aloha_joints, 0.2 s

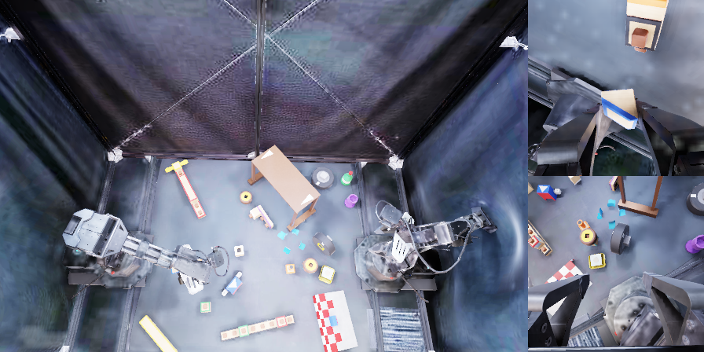R joints 22 -72 43 -17 92 49, 24 -365 254, 12 52 -85, 86 -48 -17, 61. L joints -14 5 29 4 89 -42, -37 260 93, 21 51 -83, -85 -33 -42, 31. Camera -228 6 1245, 42 -3 -91, 1 -100 3
[-0.240, 0.091, 0.498, 0.074, 1.556, -0.741, 0.51, 0.379, -1.260, 0.744, -0.301, 1.602, 0.863, 1.00]

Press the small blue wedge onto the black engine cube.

[-0.004, 0.154, 0.420, -0.109, 1.499, -0.364, 0.29, 0.379, -1.260, 0.744, -0.301, 1.602, 0.863, 1.00]
